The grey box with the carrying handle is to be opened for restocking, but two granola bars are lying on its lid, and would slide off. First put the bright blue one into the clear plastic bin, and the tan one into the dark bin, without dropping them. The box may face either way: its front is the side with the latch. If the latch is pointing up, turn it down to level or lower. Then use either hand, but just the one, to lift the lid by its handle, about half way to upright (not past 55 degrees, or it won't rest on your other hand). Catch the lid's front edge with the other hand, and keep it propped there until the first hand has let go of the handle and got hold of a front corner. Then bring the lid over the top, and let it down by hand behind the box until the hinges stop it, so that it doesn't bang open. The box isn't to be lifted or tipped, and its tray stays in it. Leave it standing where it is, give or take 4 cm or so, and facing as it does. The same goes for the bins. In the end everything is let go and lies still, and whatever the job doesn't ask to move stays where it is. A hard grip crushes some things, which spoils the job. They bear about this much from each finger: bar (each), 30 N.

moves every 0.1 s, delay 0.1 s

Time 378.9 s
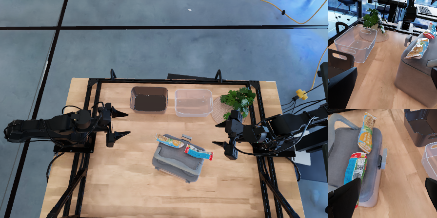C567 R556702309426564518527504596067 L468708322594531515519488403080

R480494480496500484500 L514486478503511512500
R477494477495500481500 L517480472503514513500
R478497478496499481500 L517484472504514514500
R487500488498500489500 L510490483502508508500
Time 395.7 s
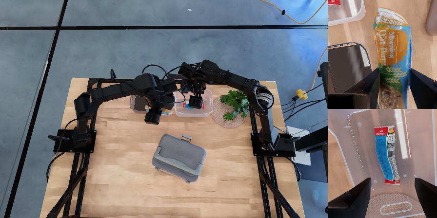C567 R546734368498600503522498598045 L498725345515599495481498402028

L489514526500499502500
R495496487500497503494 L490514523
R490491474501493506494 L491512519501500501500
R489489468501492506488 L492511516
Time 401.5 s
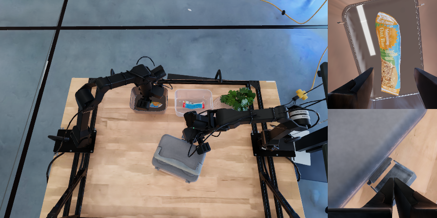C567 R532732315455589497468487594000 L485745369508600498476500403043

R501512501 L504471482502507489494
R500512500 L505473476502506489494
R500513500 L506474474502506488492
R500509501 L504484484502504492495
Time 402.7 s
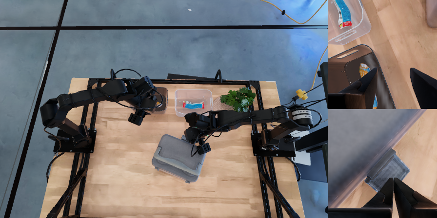C567 R533737316449586494468487594000 L490721342546589502461522411034

R502493499496499507500 L503491477502503493500
R504492497496499509500 L503489471502503492500
R504490497495498511500 L504486464502504491500
R503493498496499507500 L503490477501502493500
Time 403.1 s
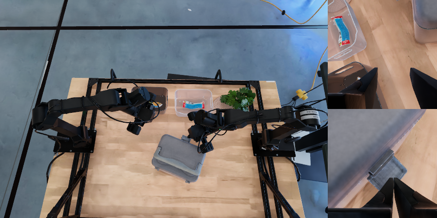C567 R534734315440579489468488594000 L492717331555583502459529413034

R504492497496499508500 L503492476502502493500
R505491496496498509500 L503491470503503492500
R506490495495498511500 L503489464503503491500
R504493497496499508500 L502492477502502494500
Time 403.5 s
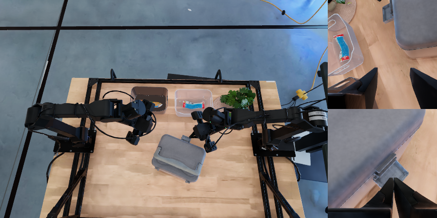C567 R535731314431570483467490594000 L493713320564577503459536416034

R505493496496499507500 L502494476502502494500
R507491495495498509500 L503492471503502492500
R508490494494497511500 L503492464503503490500
R505494495496498507500 L502494477502501493500
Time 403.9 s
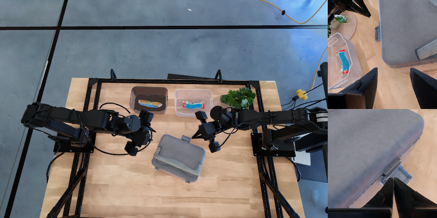C567 R538727312423560477466493594000 L494710308571570503460544419034

R505492495497498507500 L502495476502502494500
R508491494496498509500 L503495470503502492500
R509489494494498510500 L503494463504503490500
R506491495496498507500 L502496476503501493500
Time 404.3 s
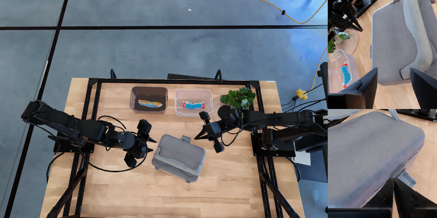C567 R540724310417549472465494593000 L495708297579561503463552423034

R506492496496498507500 L503499478503501494500
R506492496496498507500 L504500478504501493500
R506492495496498507500 L504501477504502492500
R505493496496499506500 L504499482503502494500
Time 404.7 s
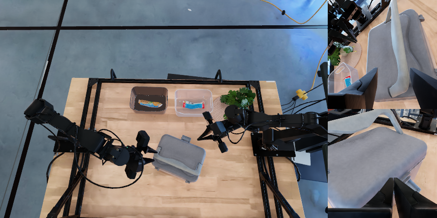C567 R542720308414538467463496593000 L497707287585553504467559427034

R505494497497499505500 L503499486503501495500
R503496498498499503500 L502499492502500497500
R503496498498499503500 L503503496503500497500
R503495498498499504500 L505505497503501497500
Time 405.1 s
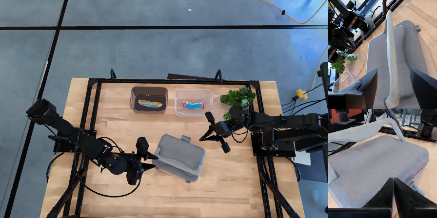C567 R544718307412531464462498592000 L498707282588547504469564429034

R504494498498499504500 L505504497503501496500
R503495498498499504500 L504504497502501497500
R503496498498499503500 L504504497502500498500
R503496498498499503500 L504504497502500498500
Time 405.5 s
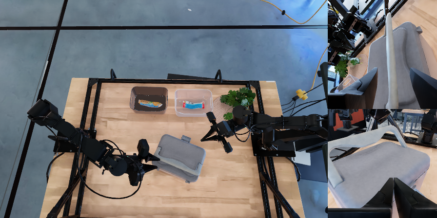C567 R545716306411525462461498592000 L500709281590543505471568432034

R503496499498499503500 L504503498502500497500
R502497498498499503500 L503503498502500497500
R501498499 L501502499
hold
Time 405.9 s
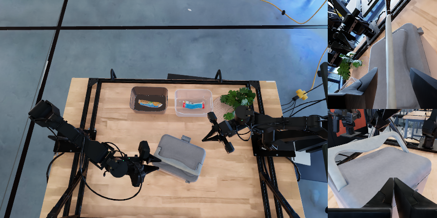C567 R546715306410521461460499591000 L501710280592539506474571434034

hold
hold
L507506505
L513512511
L513514513
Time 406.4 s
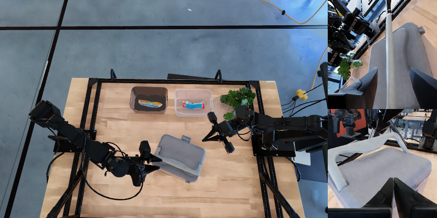C567 R546715305410520461460499591000 L503712282592539506474571434034

L510512509
L508509507501499499500
L508509507
L505506504500500500494
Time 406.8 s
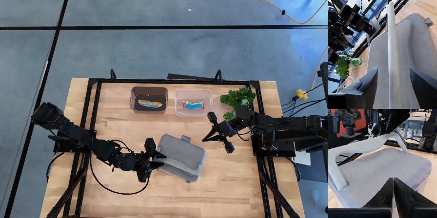C567 R546715306410520461460499591000 L507716286592539507475571434034

L502502501500501500494
L500500500500500500488
L500500500500500500488
L500499500500500500488
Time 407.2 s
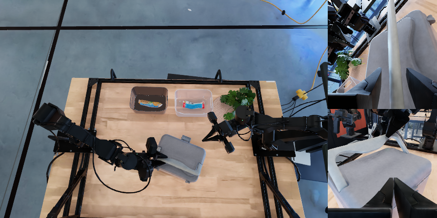C567 R546715306410520461460499591000 L507717286592539507475571434023

L500499500500500500489
L500499500500500500490
L500500500500500500492
L500500500500500500494
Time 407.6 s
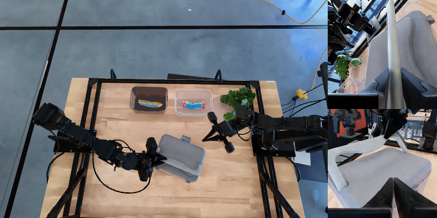C567 R546715306410520461460499591000 L507717286592539507474571435011

L500501500500500500495
L499500499500500500495
L498489496499500501504
L496479493497500501500
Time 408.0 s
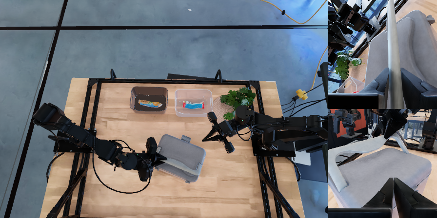C567 R546715306410520461460499591000 L507717286592540507474571435010

L494473488495500501500
L493473486495500501500
L493476483496500501500
L492479481496501501500
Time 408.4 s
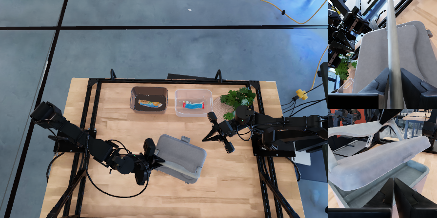C567 R546715306410520461460499591000 L505708281591542505473567431010

L495488487
L499496496
hold
hold
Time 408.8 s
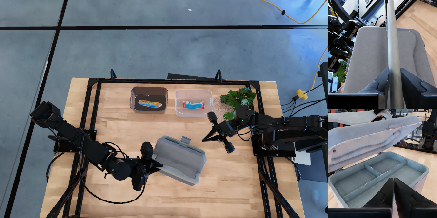C567 R546715306410520461460499591000 L504704277590543503472565429010

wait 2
R489501490
R478501479
R479500481
R479500482
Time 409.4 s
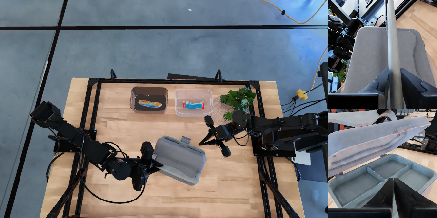C567 R541715300411521460459499591000 L504704277590543503472565429010

R476500477499500500500
R479499481
R486495488
R490490491
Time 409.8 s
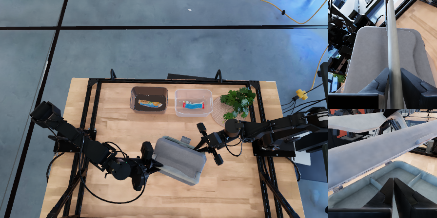C567 R533715293410520460459499591000 L504704277590543503472565429010

R494486495
R498486498
R500493500
R500497500
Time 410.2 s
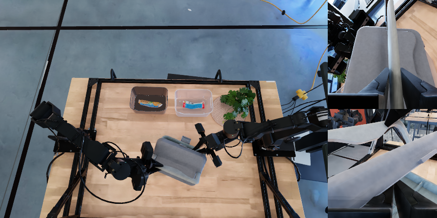C567 R531711291410521461460499591000 L504704277591542503472565429010

L500501500500499501523
L499500500500500500523
L499500500500500500517
L500500500
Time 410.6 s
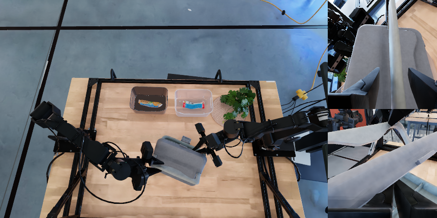C567 R531710291410521461460499591000 L504704277591542503472565429031

hold
hold
hold
L496495498493501498513
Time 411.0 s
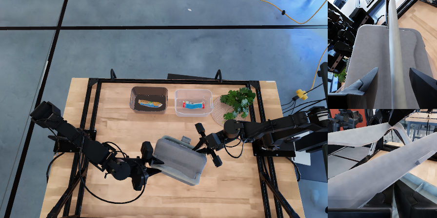C567 R531710291410521461460499591000 L504704277591542503472565429033

L493490496486501497513
L490488496482502496508
L490489497482502496500
L490490500482503495500
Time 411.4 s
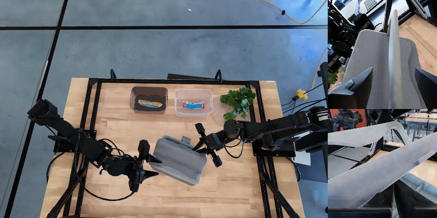C567 R531710291410521461460499591000 L501700276592538495474552419045

L491491502482503495500
L491492505481504496500
L490494506481505497500
L491495510482504496500
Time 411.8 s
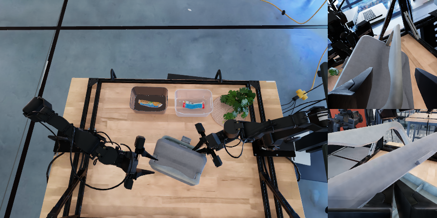C567 R531710291410521461460499591000 L497696277594530483473531409045

L491496511482505496500
L492499514483505497500
L492499515483506497500
L493503517482506498500
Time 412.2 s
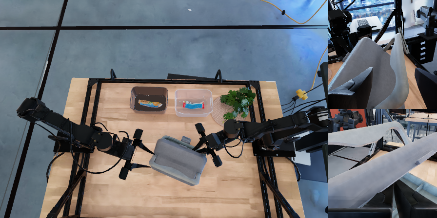C567 R531710291410521461460499591000 L494695282594519471469508405045

L493505520482506499500
L494507521483507499500
L494509521483507499500
L495511522483507500500
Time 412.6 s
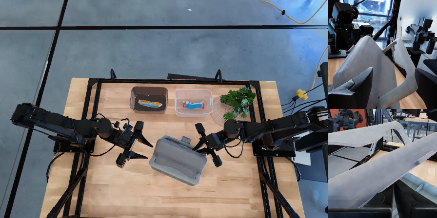C567 R531710291410521461460499591000 L492697290591508460462484409045

L497512522483508501500
L499515521483508503500
L499515519484508503500
L500509512490505502500
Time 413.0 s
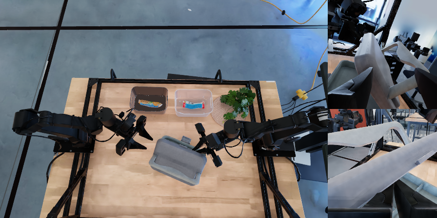C567 R531710291410521461460499591000 L491701299587499451454461420045

L500508509491504502500
L501509508490504503500
L502509509489505504500
L502507506490505503500
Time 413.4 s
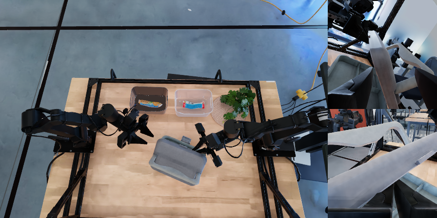C567 R531710291410521461460499591000 L491704304585494447452448429045

L503506505490504503500
L502505504491503503500
L502504504493503503500
L501503502496502502500
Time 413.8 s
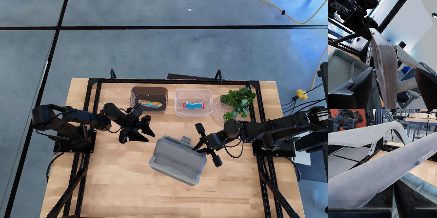C567 R531710291410521461460499591000 L492706306582490444451437439045

L503502500495502503500
L504501498492503504500
L505501498490504504500
L503501498492503503500
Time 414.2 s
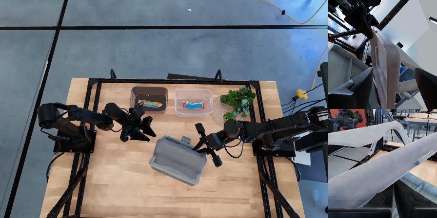C567 R531710291410521461460499591000 L493707306581488443452430447045

L502500499496501501500
hold
hold
hold
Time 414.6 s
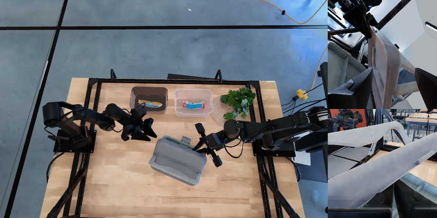C567 R531710291410521461460499591000 L494707306580486442452427451045

hold
L506499495502500500500
L512499490504500500500
L514497489503500499500
L512497491
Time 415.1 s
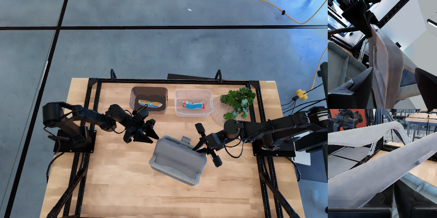C567 R531710291410521461460499591000 L497707303580488441452428449045

L511497491
L512497492
L507498495500500500494
L502499498500500500494
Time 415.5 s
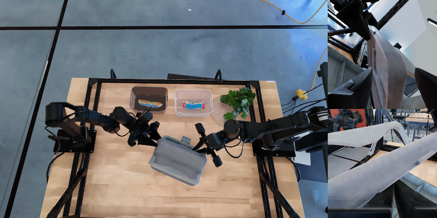C567 R531710291410521461460499591000 L501706300580488441452429449044

L500500500500499500488
L500500499500500500488
L500501500500500500488
L500500500500500500488
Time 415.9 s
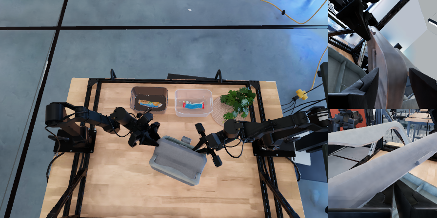C567 R531710291410521461460499591000 L502706299580488442452429448030

L500500500500500500488
L500500500500500500488
L500500500500500500494
L500501500500500500494
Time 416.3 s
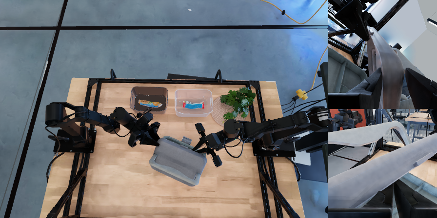C567 R531710291410521461460499592000 L502706299580488442452429448024

L497495493507500497494
L493489485513500495504
L491487480518499493500
L491487479519499492500
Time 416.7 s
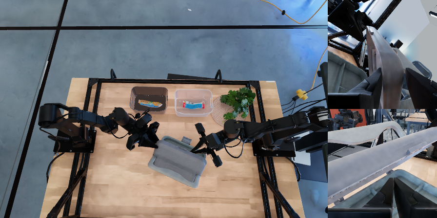C567 R531710291410521461460499591000 L500704296580492441449438441024

L491489478519499492500
L491490478519499491500
L491493477519499492500
L491494478518499492500
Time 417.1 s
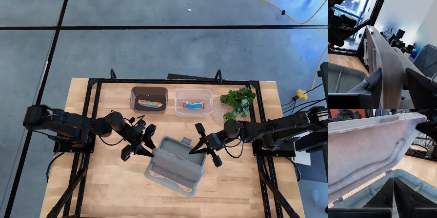C567 R531710291410521461460499591000 L496700287580499439444462427024

L490496477518499492500
L491498477519499492500
L491500477519499492500
L491502477519499492500
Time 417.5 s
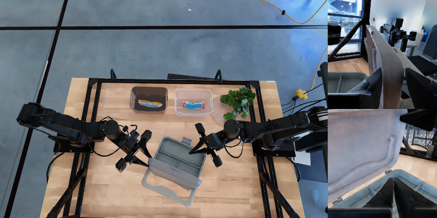C567 R531710291410521461460499591000 L493699278580506440441489420024

R505495506500500500540 L491505477518499492500
R511487510500500500540 L491507477518499493500
R513484513500500500530 L491508478519499493500
R513484513500500500511 L492510479519499493500
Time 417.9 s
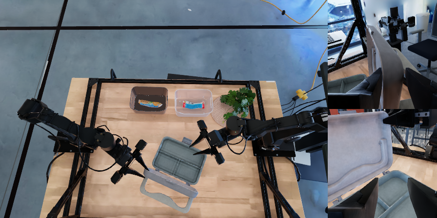C567 R533707294410521461460500592034 L489701268581513443441517421024

R513484514 L492512479519499492500
R514484513 L493513480518499492500
R509489506 L493515481519499492500
R503496502 L494516482519499493500
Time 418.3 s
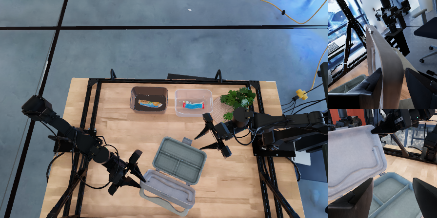C567 R538700299410520461460500592040 L486706260583519447444544429024

L494519483519499493500
L494519484518499492500
L495521486519499492500
L496521487519499493500
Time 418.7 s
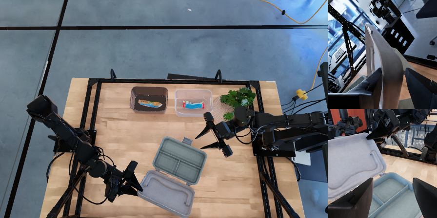C567 R539700299410520460459500591040 L483713253585524452450567445024

L496522488519499493500
L496523489518499492500
L497524491519499492500
L497524492519499492500
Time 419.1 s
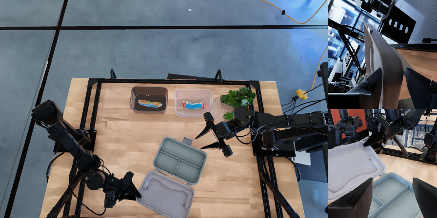C567 R539700299410520460459500591040 L481722249587527459458584465024

L498524494519499492500
L500525496519499492500
L500524498517499493500
L501519499514499494500
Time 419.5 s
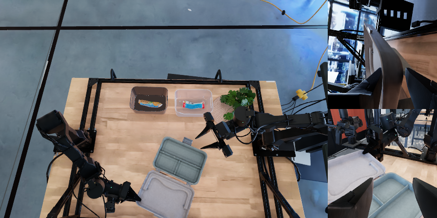C567 R539700299410520460459500591040 L481732247590527467468594489024

L500515499511500495500
L500508500506500497500
L500506501505500497500
L500507500506500498500
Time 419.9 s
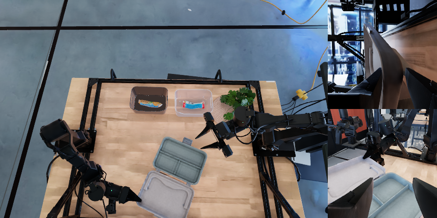C567 R539700299410520460459500591040 L481738247592526470474596502024

L500508500506500498500
L501506500504500498500
L501505501504500498500
L500504500504500498500
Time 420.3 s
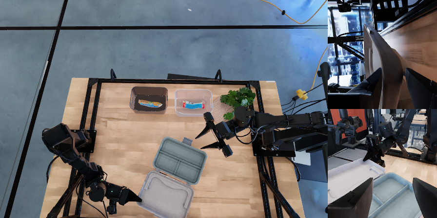C567 R539700299410520460459500591040 L481741247593525472476597509024

L501504501504499498500
L501504500503500498500
L500503500
hold
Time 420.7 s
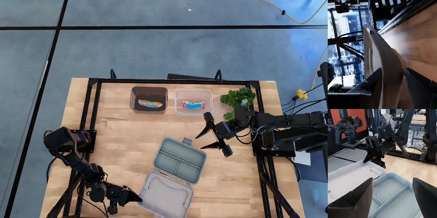C567 R539700299410520460460500591040 L481742248593525473479597514024

hold
hold
hold
L500499500500500500522
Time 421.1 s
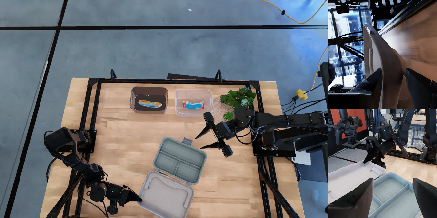C567 R539700299410520460460500591040 L481743248593524473479597515024

L500499499500500500522
L501499499500500500516
hold
hold
